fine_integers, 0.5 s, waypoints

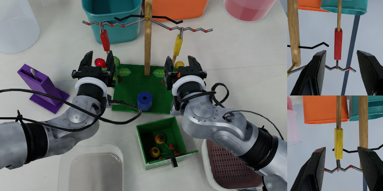R 394 -139 223, 94 0 -34, 2 100 6, 42. L 423 33 222, 97 -17 -18, 15 98 -9, 40. Camera 80 -32 682, 45 -4 -89, -9 -100 0
39392,-13889,22282,647,19172,416,4203,42342,3333,22184,702,17569,-1927,4044

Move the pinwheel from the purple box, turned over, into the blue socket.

36741,-13148,22738,3658,20363,3624,4246,40639,6168,21684,-3362,17670,-4747,4167
